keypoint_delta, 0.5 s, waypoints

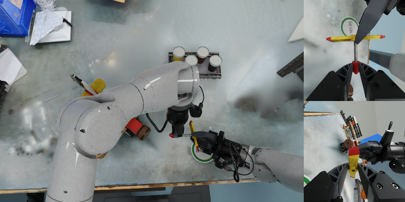R 161 898 191, -89 20 40, -1 -91 42, 24. L 87 890 196, 2 91 -42, 4 -42 -91, 20. Camera 1026, 0 94 34, 100 0 0

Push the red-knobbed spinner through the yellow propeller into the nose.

R495506493504467524507510504 L500500499500508519502491483
